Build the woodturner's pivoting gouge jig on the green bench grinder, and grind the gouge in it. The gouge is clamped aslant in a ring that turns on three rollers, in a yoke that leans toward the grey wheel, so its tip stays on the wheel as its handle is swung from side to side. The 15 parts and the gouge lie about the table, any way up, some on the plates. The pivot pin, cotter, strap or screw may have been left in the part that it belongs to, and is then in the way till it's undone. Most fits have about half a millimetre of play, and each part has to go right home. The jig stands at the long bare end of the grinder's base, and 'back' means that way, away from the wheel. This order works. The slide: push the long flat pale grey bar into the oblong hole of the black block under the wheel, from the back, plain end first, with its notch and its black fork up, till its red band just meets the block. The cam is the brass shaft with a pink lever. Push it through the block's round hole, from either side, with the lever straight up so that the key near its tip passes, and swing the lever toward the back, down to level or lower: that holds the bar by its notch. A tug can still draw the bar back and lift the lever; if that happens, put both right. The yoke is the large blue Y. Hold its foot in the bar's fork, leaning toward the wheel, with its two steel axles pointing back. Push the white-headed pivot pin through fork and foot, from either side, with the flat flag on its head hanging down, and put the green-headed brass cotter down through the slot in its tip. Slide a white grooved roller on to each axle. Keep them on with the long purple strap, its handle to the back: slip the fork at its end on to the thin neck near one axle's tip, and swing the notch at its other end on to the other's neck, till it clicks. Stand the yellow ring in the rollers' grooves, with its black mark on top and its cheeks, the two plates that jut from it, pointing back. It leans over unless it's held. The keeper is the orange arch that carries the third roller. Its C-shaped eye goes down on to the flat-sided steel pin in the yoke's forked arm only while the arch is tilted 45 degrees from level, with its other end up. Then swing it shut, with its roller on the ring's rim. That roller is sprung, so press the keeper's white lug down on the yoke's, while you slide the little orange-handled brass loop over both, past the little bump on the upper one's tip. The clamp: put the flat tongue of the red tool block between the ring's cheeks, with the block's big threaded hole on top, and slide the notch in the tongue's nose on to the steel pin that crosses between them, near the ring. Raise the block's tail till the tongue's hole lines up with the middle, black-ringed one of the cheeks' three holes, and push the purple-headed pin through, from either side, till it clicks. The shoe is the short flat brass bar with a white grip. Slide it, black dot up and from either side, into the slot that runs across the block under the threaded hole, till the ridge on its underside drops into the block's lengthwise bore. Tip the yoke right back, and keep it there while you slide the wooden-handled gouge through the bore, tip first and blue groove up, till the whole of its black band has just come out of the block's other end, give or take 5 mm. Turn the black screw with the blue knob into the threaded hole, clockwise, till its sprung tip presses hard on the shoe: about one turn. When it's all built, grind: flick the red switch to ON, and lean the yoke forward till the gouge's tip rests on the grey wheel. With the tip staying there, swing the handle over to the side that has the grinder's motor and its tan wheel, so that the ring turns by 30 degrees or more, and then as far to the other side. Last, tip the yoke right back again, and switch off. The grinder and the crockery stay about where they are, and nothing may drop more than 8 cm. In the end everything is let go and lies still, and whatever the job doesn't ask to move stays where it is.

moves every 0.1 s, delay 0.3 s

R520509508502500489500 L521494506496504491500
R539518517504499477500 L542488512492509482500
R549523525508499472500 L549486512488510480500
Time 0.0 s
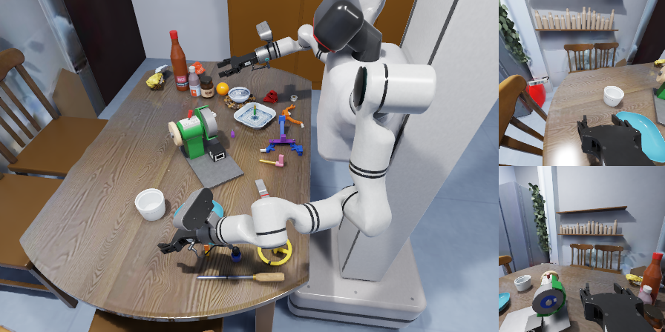C545 R472643517406530486485500599064e588632497 L448671360428561533540499592065e555633349

R549522525508499473500e518474548 L549488512487508481500e482486469
R549522524507498473500e513471546 L548489516487506482500e475487476
R550522524507498472500 L548491515486505482500
R549520523507498472500 L547492518486504483500
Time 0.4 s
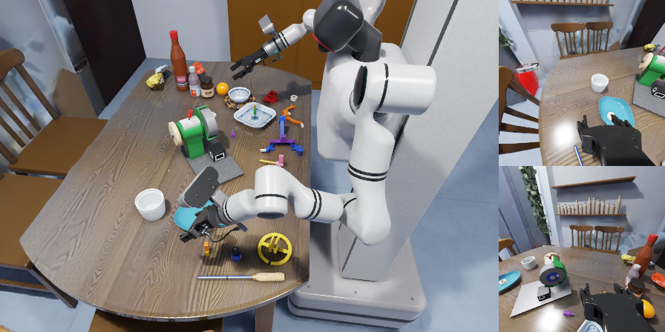C545 R488650523420559488485500599064e591626508 L466667366449580531549497587065e550630344

R548519522506498473500 L546492520487502484500
R548519523506498473500 L545493522487500484500e449474494
R547518523506498473500 L545494525488499485500e441456483
R541515521505498477500 L544496520486499486500
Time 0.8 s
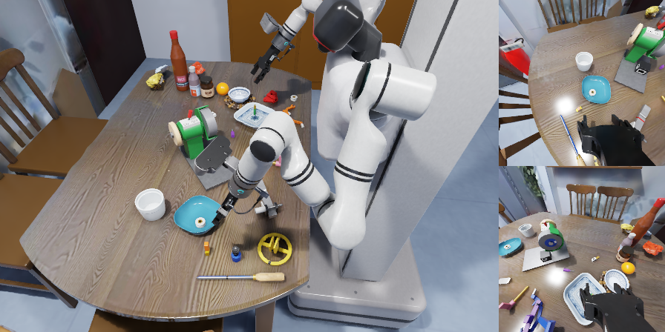C545 R508660532450586492482499598064e592615524 L486664373473595516550500586065e535624340

R535512518504499480500 L541497522487498487500
R524508513503499486500 L535499523490497489500e461477533
R514505509502499491500 L530500522492496490500
R507502504501500496500 L520500517495497493500
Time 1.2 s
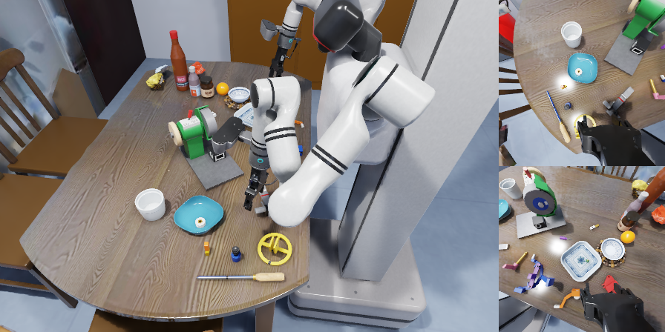C545 R526667540482598497479500598064e588607532 L506663384495600499544503590065e516613343

R502500502 L515501512497498496500e489491514
L507501505e493491503
hold
hold
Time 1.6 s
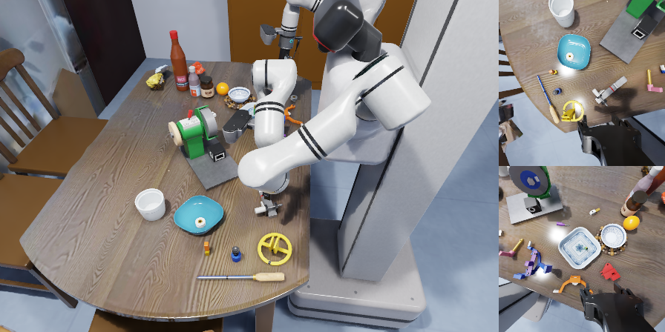C545 R529668542490599498479499598064e586605534 L515664391506599490539507592065e507609353

hold
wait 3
L497518512507517501475
L494536524513534503475
L494544527514538505483
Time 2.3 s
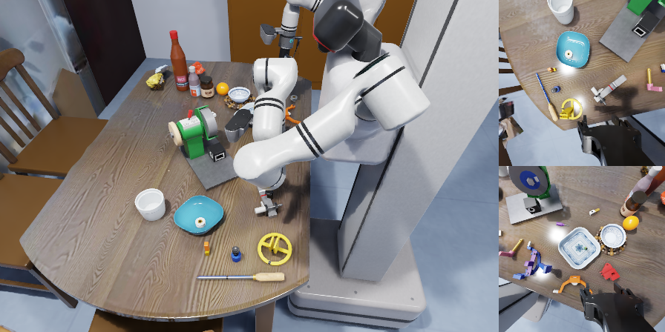C545 R530668542490599498479499598064e586605534 L516664391506599490539507592065e507608352

L494544527513538507500e517507475
L495539524512532507500
L494534520510527507500
L496524514507519505500
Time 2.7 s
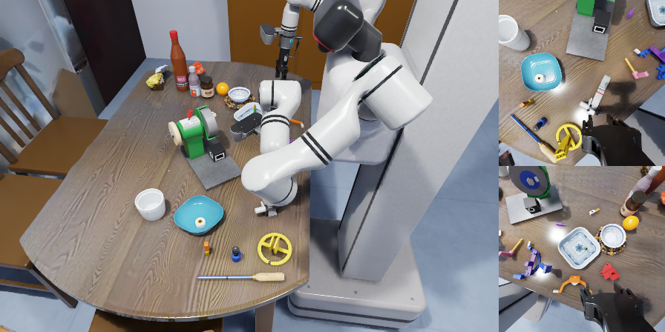C545 R530668542490599498479499598064e586605534 L513680402499600508583497556040e512610346

L498515510504512504500
L498507504502505502500
L500502501
hold
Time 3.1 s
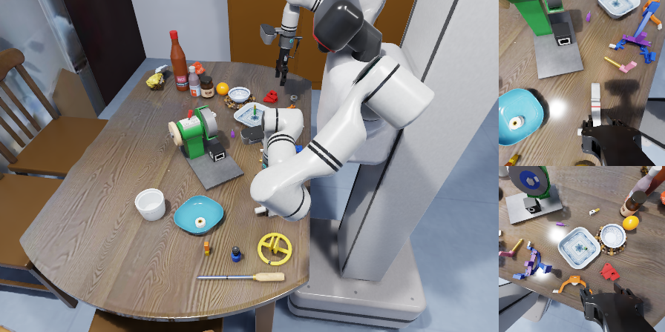C545 R530668542490599498479499598064e586605534 L511691408495598519596500528040e516612340

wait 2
L500503501
L500505501
L501506502
L501507502
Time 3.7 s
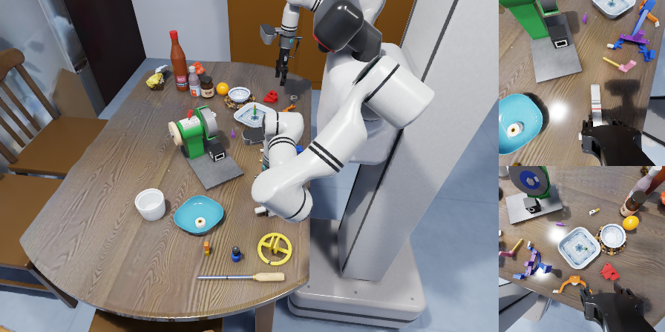C545 R530668542490599498479499598064e586605534 L511692409495598520596500528040e516612340

L500507502
L500506502
L501506502
L501507502
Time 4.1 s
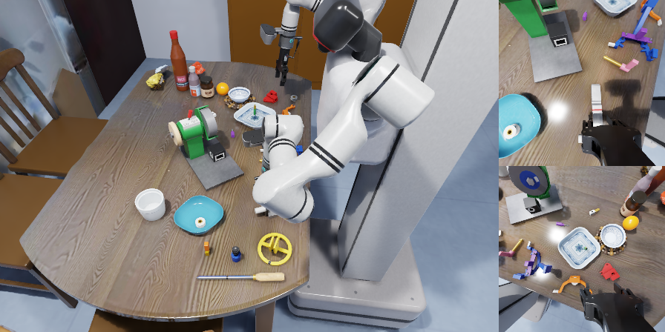C545 R530668542490599498479499598064e586605534 L511694409495598520596500528040e517613340

L500507502
L500506502
L501507502
L501507502
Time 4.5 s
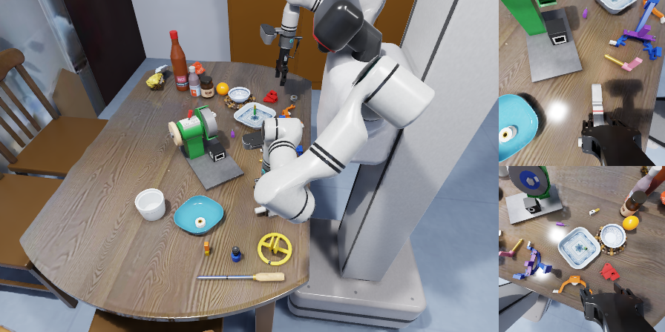C545 R530668542490599498479499598064e586605534 L511697410495598520596500528040e518614341

L500505502
L500504502
L500503501
hold
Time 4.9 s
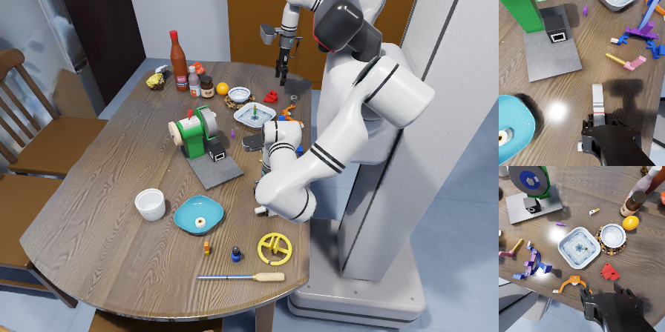C545 R530668542490599498479499598064e586605534 L511699410495598520596500528040e518615342

hold
hold
L501500500500501500460
L501500500500501500460
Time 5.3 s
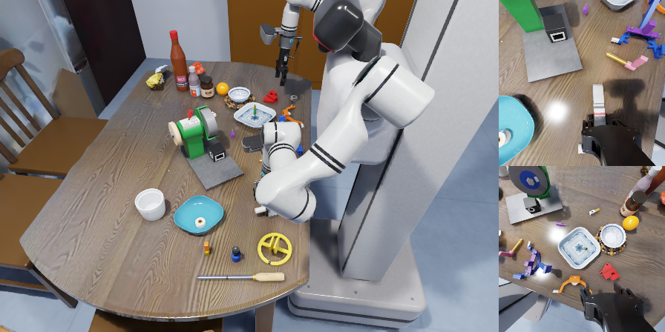C545 R530668542490599498479499598064e586605534 L511699411495598520596500528040e518615342

L500500500500500500473
L500500500500500500475
L500500500500500500475
L500500500500500500475
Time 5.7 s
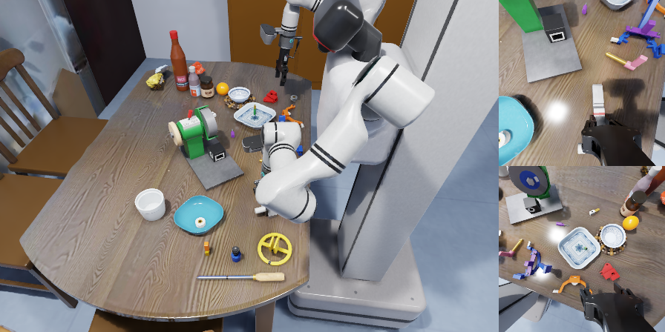C545 R530668542490599498479499598064e586605534 L511700410495598520596500527026e518615342

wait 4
R489493480498500499466 L499490502500501501490
R479486459497499499466 L498480504501503502490
R470482448496497500477 L491476511504509506490
R472482448496498499495e462493506 L485478515506514510490
R471482449496497500500e460487506 L478480523509520515490
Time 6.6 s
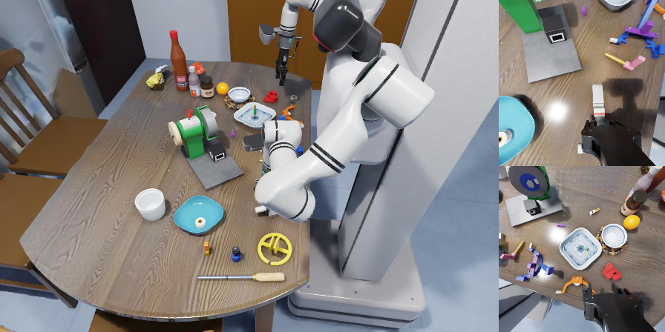C545 R526666535491600497480501598036e581604535 L511696411494598521597500525026e517614341

R471480451497497500500 L475482527510525519490
R472481451497498500500 L473482527509528522490
R472481448496497500500e453486494 L473482528508529524490
R473482448496497500500e454480493 L473482527507528526490e503495490
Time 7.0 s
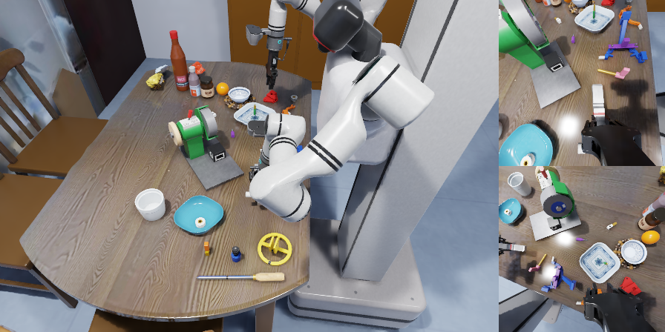C545 R515659515493599491481507598031e565602536 L504688420483592535598519498026e515610339

R471480450497498500500 L474482525506528527490e505497490
R472480449497498500500 L477483523505527528490
R473481447496497500500e456480479 L478482522504527529490
R474482448496497499500e460477478 L480481521503526530490
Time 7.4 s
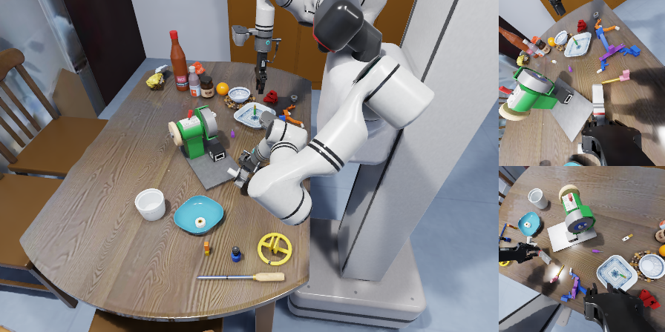C545 R504652495494599486480512597031e546597532 L493681431470579554576554463026e515607335

R472480450496498500500 L480480520503525531490e519513492
R473480448496499500500 L483481519502523532490e533526492
R475482447496499499500 L486482518504520530490
R478484453497498499500 L489481519504520531490
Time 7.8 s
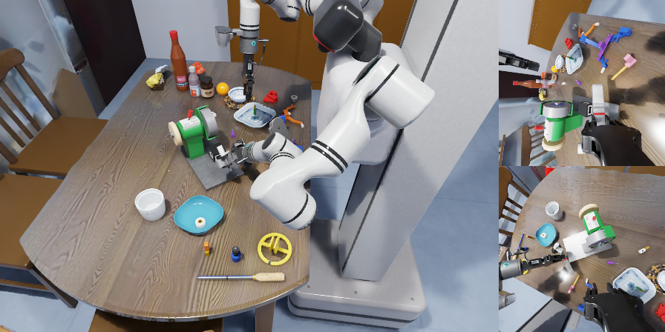C545 R492643472495598480479518596031e528589520 L483673441463559571517580443026e520609332

R481486459497498499500e479481471 L488480517503520533490
R487490470e487484480 L492481516504518533490
R491492479 L493481515505518534490
R497497490 L496483513505515528490
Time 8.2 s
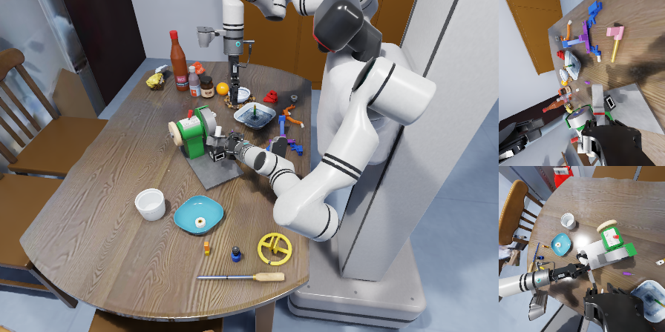C545 R484638457497597476479522595031e519584510 L479667447462542583468578446026e526615332

R500499495 L497484511505513525490
L499487509504510518490
L500491506503506511490
L501493505502503505490
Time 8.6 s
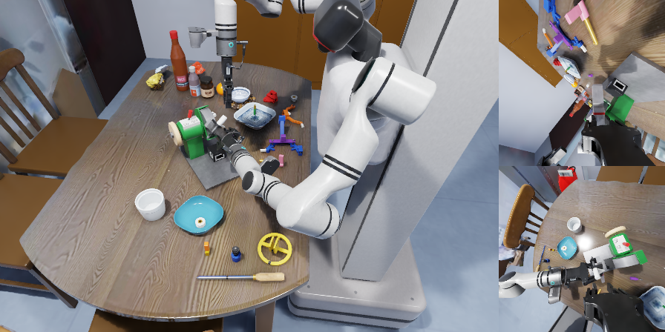C545 R482636452497597475478523595031e516580506 L477661451469522592427557462026e527618335

L500496503e495498502
L499496502
L499497501
L500497501
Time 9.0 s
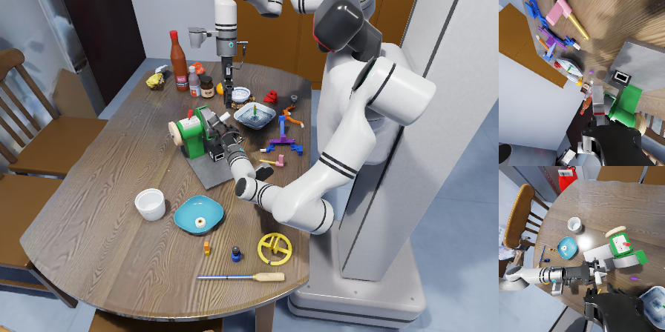C545 R482636451497597475478523595031e516580506 L477660452472517594420550467026e526618337

L500498501
L500498501
L500498501
L500497501
L500497501
L500498501
L500498501
L500498501
L500497501
L500497501
L500497501
L500498501
L500498501
L500498501
L500498501
L500498501
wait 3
R499503500503498501500
R499505499506496503500
R499505497506495503500
R499506497506495503500
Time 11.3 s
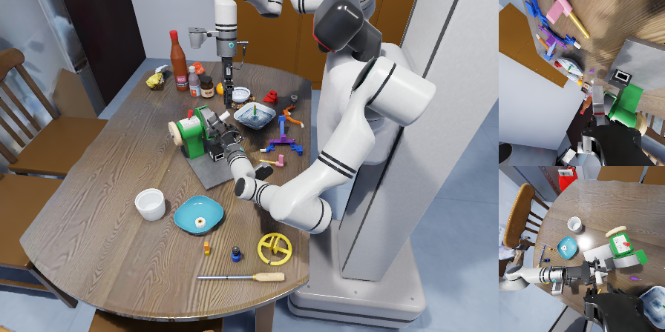C545 R482637451497597477477521595031e515580505 L476659452472517594420550467026e525618337

R499507498506496502500
R499506497505497502500
R499506498503498501500
R499506499
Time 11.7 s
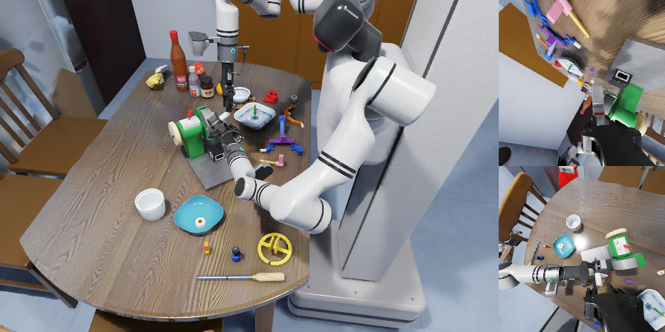C545 R482639450494599486470512595031e514580501 L476659452472517594420550467026e525618337

R499506499
R499507499
R499508500
R499507500
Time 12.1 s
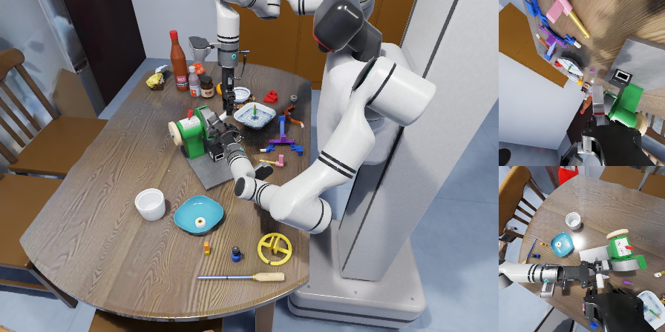C545 R481641450493599488468509594031e514580499 L476659452472517594420550467026e525618337

R499506500
R499506500
R500504500
R500502500
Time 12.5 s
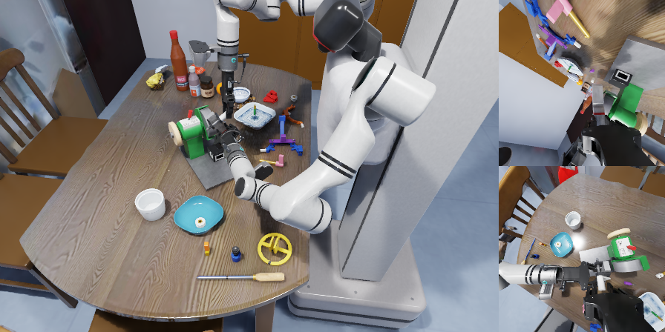C545 R481644449493599488468509594031e514582499 L476659452472517594420550467026e525618337

hold
hold
R499501501500500500470
R499501501500500500470
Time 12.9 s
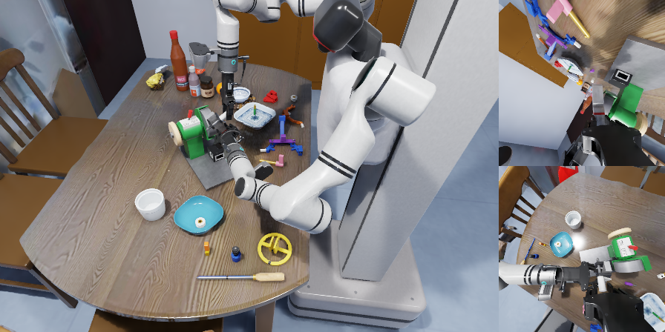C545 R481645449493599488468509594031e514582499 L476659452472517594420550467026e525618337

R500501501500500500481
R500501501500500500486
R500501501500500500486
R500501501500500500486
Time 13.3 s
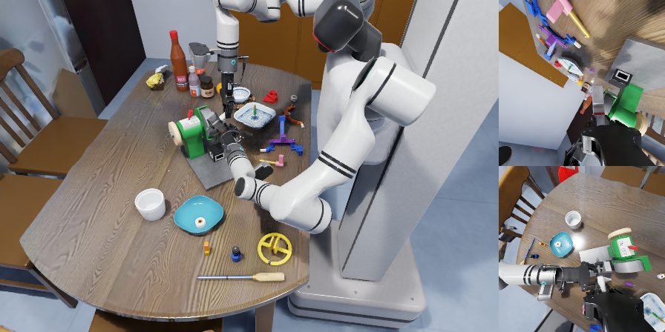C545 R481645449493599488468509594016e514582499 L476659452472517594420550467026e525618337

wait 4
R505497502
R510494504
R513492505
R513492505
R512492505
R512493505
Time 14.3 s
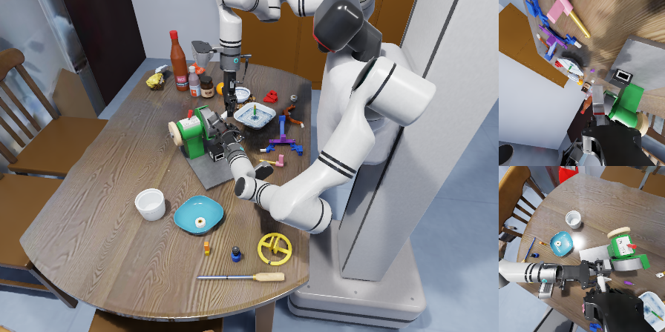C545 R484643450493599488468509594016e514582501 L477659453472517595420550467026e525618337

R512493505
R513492505
R511493505e503490510
R509495504e503489510
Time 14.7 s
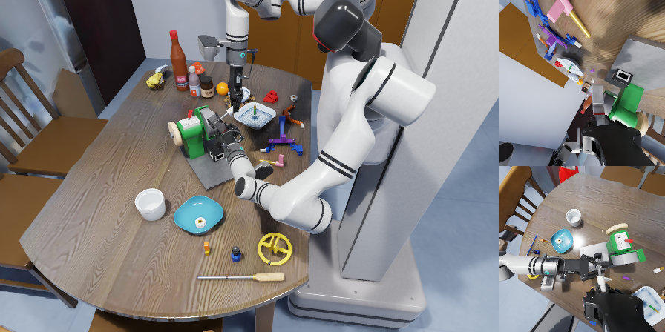C545 R488640452493599488468509594016e515581504 L477659453472517594420550467026e525618337

R507495503
R506496502
R505496502
R505495502
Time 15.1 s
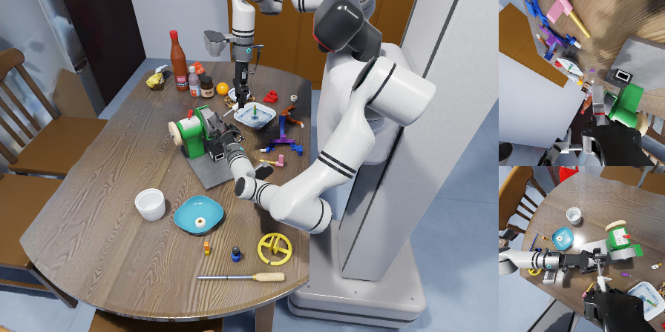C545 R492638454493599488468509594016e516579507 L476659452472517594420550467026e525618337

R503496501
R501498500e501494504
Re501494503
R499498499
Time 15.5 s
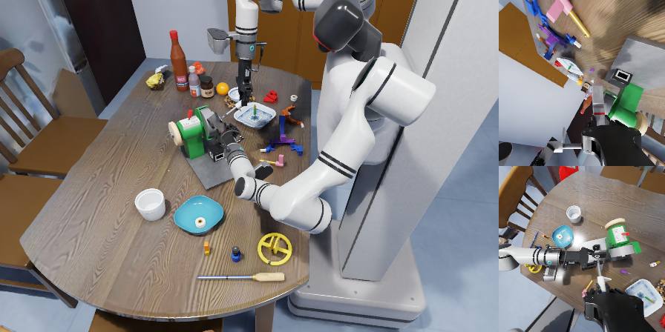C545 R494637455493599489468509594016e517578508 L476659452472517594420550467026e525618337

R499498498
R499498498
R499498498
R499498499
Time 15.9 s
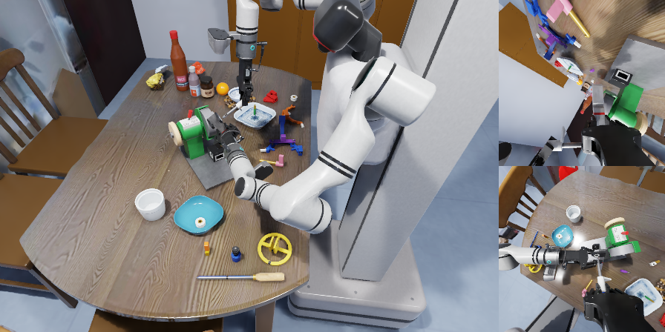C545 R494637455494599489468509594016e517576510 L476659452472517594420550467026e526617336

R499498499
R499498498
R499498498
R499498498
R499498498
R500498498
R500499499
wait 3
R511490517502503500490 L509508498495494488490
R523481534505506500490 L518515496490487475490
R527479545507507500490 L521518493489483470490
R526479544507507500490e520470529 L517521490489481470490
R523482539506507500490e522467527 L516520491491479470490
R519483534505506501490 L517518493492478469490e535532528
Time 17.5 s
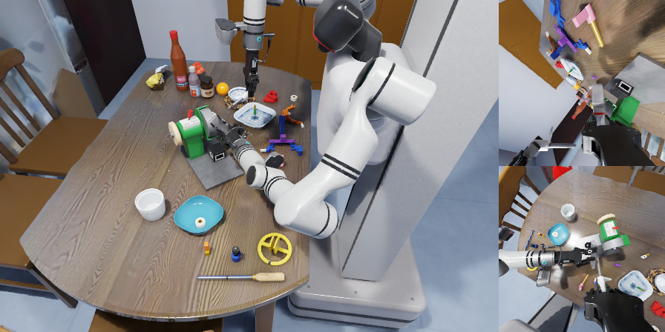C545 R503630467493600495475503597016e521570516 L483665451464539585448568447026e530620335

R513488524504504500490 L516517494494476469490e536535540
R509492517503503500490 L518517496497474469490
R504496507e512483508 L513515496497472472490
R502499503e510483506 L510515495497470472490
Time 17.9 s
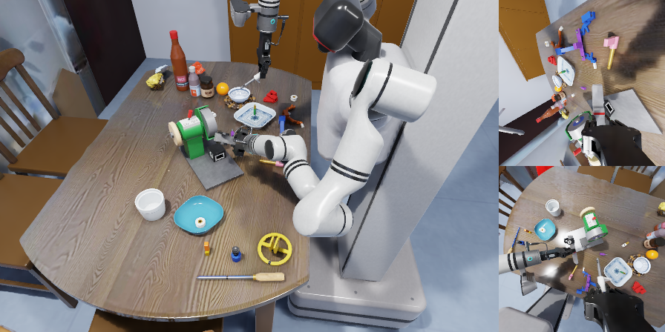C545 R510625478493600502481497598016e527562523 L488672447462562569494573432026e538627343

R499498500 L509513496498469473490e496506541
R499499500 L508514495498469475490e477497528
L503513494498469478490
L501514493498467478490
